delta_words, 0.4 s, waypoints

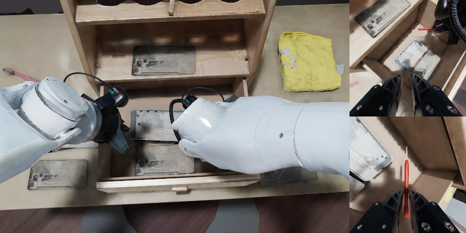R 126 728 215, 21 92 33, 63 -39 67, 9. L -105 657 178, 31 93 19, 66 -7 -75, 19. Camera 835, 1 96 30, 100 -2 0

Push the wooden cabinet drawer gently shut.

R down 35 away 5 tipaway 1 cw 5 tipleft 1 close 9 L left 4 up 2 near 4 ccw 2 close 1
